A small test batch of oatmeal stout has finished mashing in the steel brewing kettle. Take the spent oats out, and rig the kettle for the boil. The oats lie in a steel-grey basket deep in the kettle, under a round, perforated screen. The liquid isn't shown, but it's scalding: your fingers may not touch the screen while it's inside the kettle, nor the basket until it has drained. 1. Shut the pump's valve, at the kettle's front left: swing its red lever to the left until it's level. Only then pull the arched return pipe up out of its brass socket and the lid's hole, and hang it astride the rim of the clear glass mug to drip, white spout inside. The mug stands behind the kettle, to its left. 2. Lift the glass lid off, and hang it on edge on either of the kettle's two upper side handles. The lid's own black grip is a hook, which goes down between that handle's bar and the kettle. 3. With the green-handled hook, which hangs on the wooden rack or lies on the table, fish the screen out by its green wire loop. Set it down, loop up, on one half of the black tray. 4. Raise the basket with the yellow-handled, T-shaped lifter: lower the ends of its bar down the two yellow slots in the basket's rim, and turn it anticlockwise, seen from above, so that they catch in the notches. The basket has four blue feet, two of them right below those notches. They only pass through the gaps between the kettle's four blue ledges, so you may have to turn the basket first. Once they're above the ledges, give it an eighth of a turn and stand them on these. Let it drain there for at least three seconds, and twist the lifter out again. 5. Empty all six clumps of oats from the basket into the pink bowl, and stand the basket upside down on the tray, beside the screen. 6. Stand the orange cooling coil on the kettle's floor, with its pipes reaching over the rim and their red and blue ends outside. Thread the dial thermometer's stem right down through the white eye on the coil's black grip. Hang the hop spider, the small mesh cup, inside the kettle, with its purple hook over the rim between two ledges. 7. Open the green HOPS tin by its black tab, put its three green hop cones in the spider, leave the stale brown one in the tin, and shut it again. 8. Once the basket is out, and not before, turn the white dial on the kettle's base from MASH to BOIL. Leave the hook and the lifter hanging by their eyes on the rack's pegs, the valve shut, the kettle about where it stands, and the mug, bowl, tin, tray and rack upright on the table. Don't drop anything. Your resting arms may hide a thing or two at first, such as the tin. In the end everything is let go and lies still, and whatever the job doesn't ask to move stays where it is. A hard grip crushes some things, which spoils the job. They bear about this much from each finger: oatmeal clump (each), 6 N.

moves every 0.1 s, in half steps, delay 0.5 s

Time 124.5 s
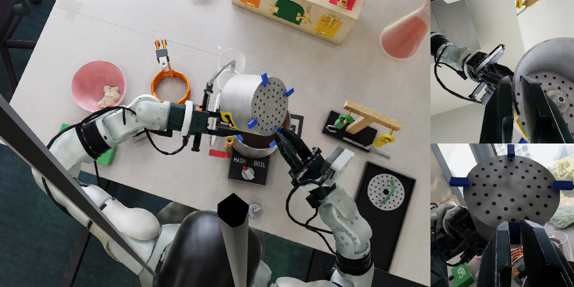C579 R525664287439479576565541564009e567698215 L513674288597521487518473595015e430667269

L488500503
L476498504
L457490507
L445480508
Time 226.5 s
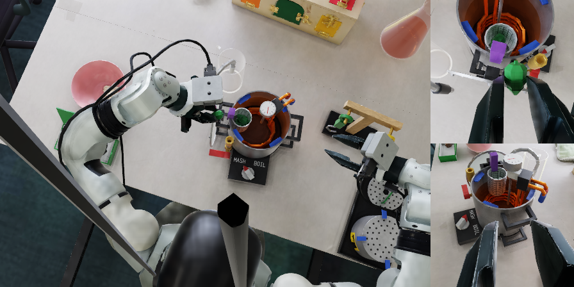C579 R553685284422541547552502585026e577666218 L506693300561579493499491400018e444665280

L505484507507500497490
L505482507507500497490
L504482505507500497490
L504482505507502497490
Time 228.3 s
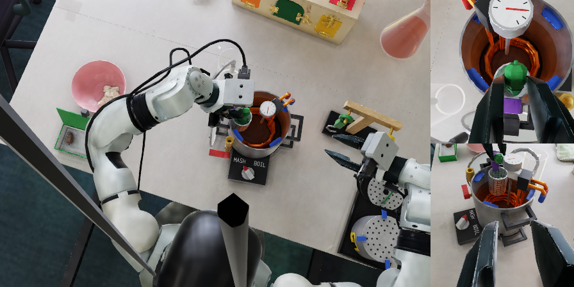C579 R553685284422541547552502585026e577666218 L515697302561579494491500400018e452667284

L500522496
L500518496
L500512496
L500508496500502500514
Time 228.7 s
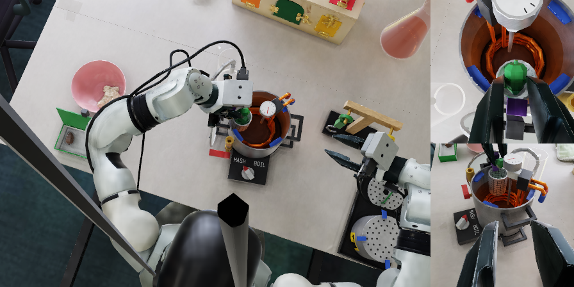C579 R553685284422541547552502585026e577666218 L515700303561579495492500400018e451669284

L500508496
L500508496
L499506498499500503492
L499504498499500503491
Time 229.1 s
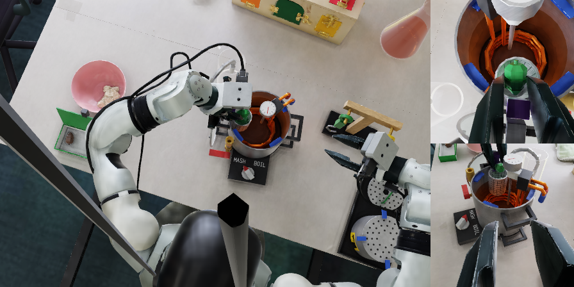C579 R553685284422541547552502585026e577666218 L515702303561579495492500400018e451670284

L499504498499500503494
hold
hold
hold
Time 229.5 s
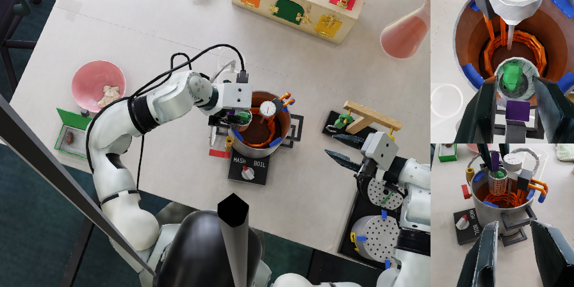C579 R553685284422541547552502585026e577666218 L515703303562579495491501400029e451671284

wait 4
L494480500
L489460500
L476448505499490498477
L469448508497482497477
L444456523495462493485
L421466539497442493485
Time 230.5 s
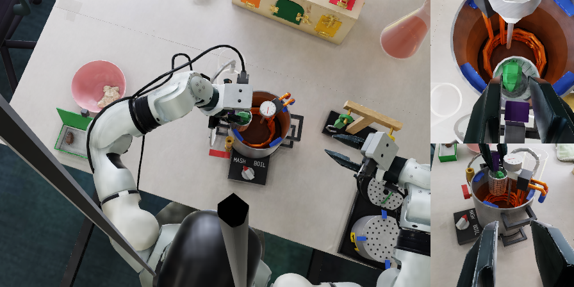C579 R553685284422541547552502585026e577666218 L515703303561579495491501400022e451670284

L389490552498426494485
L374508552497424497490
L375520538497434493500
L373526537498434494500
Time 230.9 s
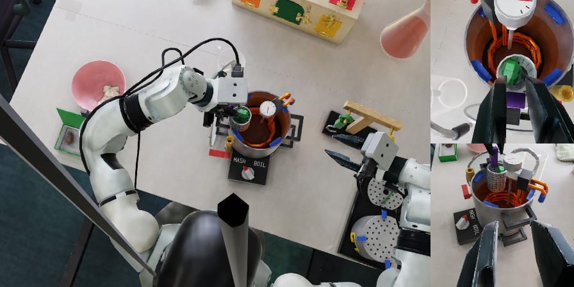C579 R553685284422541547552502585026e577666218 L512695303562578498495501400015e448667283

L369528534498436496500
L500500500500500500500
L500500500500500500500
L502510495
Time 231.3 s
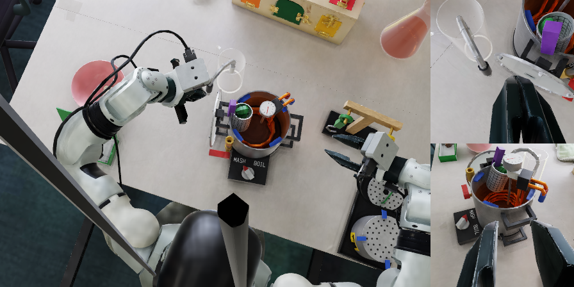C579 R553685284422541547552502585026e577666218 L488696313557578525543498410000e436667275

L454528497493484509500
L501496502
hold
hold
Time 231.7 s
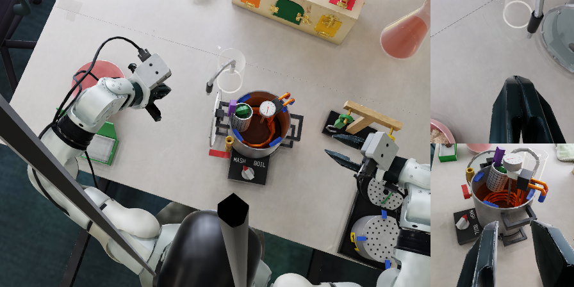C579 R553685284422541547552502585026e577666218 L479699316553577534558496419000e429667268

hold
hold
hold
hold
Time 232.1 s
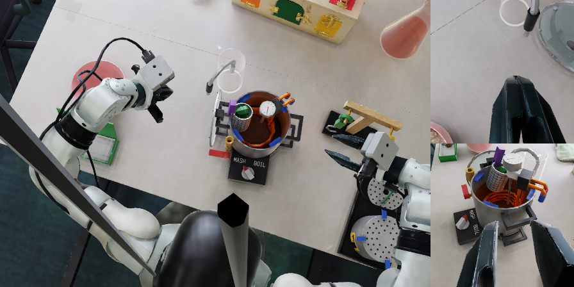C579 R553685284422541547552502585026e577666218 L476702316550580534560496420000e429667268

L514494497498508494532
L531488496495518489532
L558478494492534480523
L572474492487544473505
L583472486482554473500
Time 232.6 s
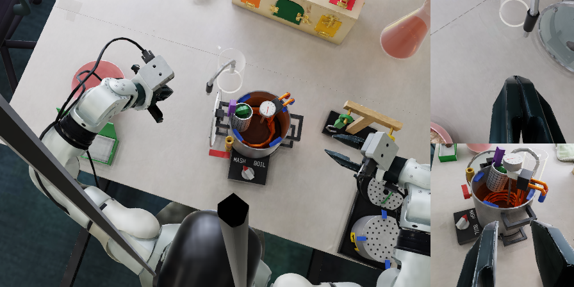C579 R553685284422541547552502585026e577666218 L476701316550580534560496420000e429667269

L581474482481558475500
L575486478480558482500
L567498475479554487500
L547508478484540493500
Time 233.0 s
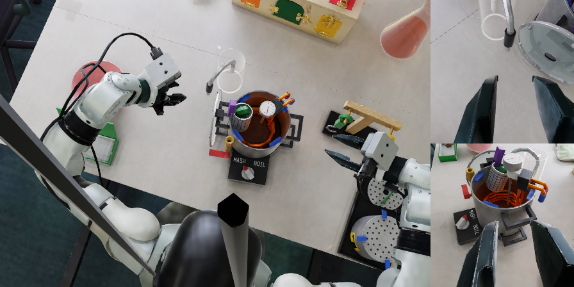C579 R553685284422541547552502585026e577666218 L484697314562575524547488413031e432667271

L528510484490526497500
L512506493496512500500
L507502497500506500500
L504500498
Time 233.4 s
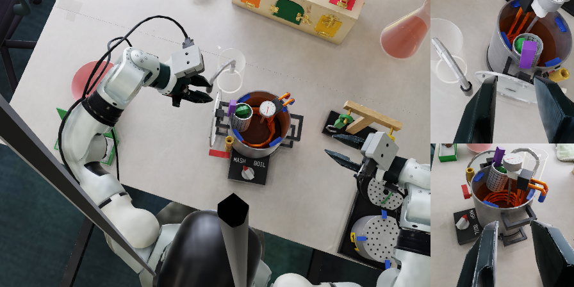C579 R553685284422541547552502585026e577666218 L501691310577562487507472404031e442668280

L504498498
L504498498
hold
hold
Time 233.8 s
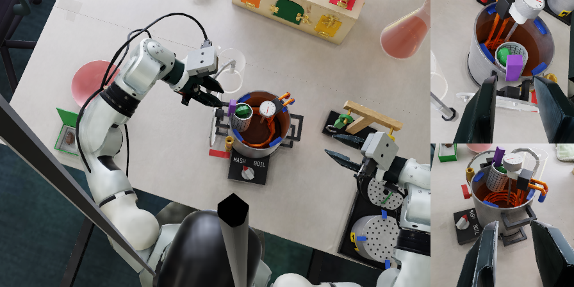C579 R553685284422541547552502585026e577666218 L504693308576560477497467406031e447669282

hold
hold
hold
hold
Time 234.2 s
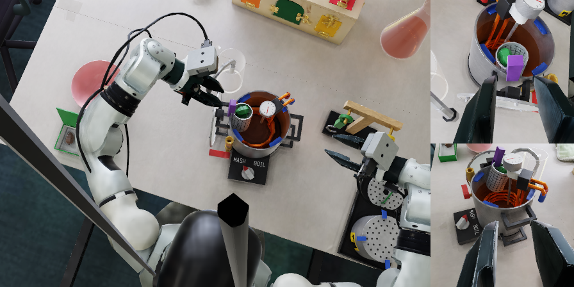C579 R553685284422541547552502585026e577666218 L504692309576560477497467406031e447669282

L511510495
L520518490501502502500
L523522488
L520516490
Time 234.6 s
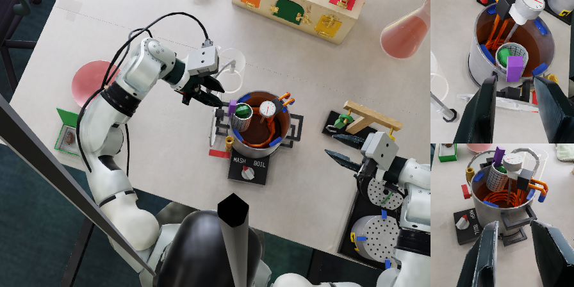C579 R553685284422541547552502585026e577666218 L504692308576560477497468405031e447669283

L517512493
L515510494
L515508494
L512508493
L512508493
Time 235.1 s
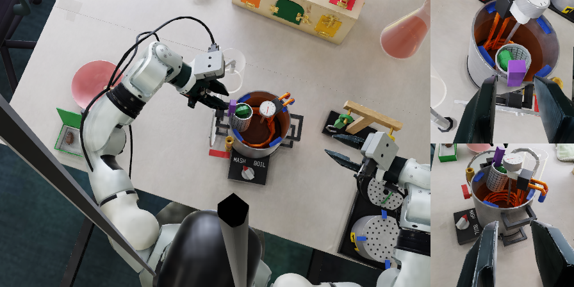C579 R553685284422541547552502585026e577666218 L507695307575562477496469405031e448670283

L510508494
L507504495
L503500497
L501498497499502498468
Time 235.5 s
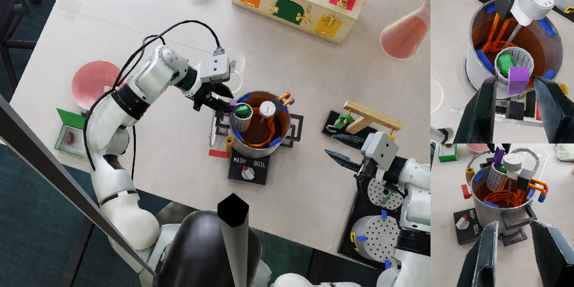C579 R553685284422541547552502585026e577666218 L509697307575562477497469405031e449672283

L501500497499502498468
L502500499499502498482
L502500499499500498485
L502500499499500498485
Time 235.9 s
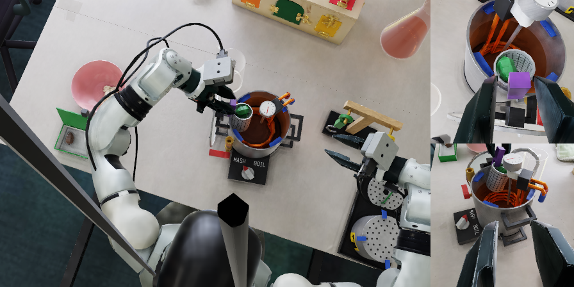C579 R553685284422541547552502585026e577666218 L511698306575562477497469405031e450672283

L502500499500500500485
hold
hold
hold
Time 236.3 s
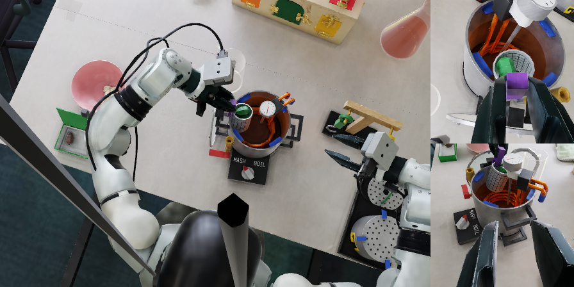C579 R553685284422541547552502585026e577666218 L511698306575562476496468405015e450672283

hold
L501498497507504497490
L500498496515508494490
L500498494520512492490
L500498494522512491490
L500496494523512493490
L500492496525512492490
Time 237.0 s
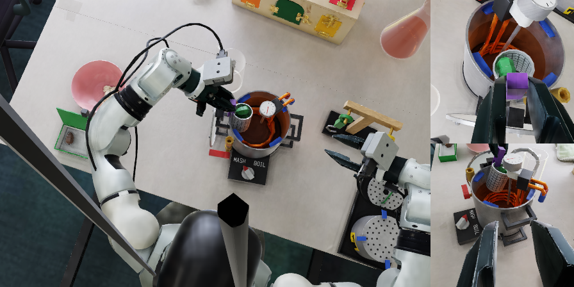C579 R553685284422541547552502585026e577666218 L511698306575562476496468405015e450673283

L500492496525512492490
L498492496524512490490
L498492496524512490490
L498492496522510491490
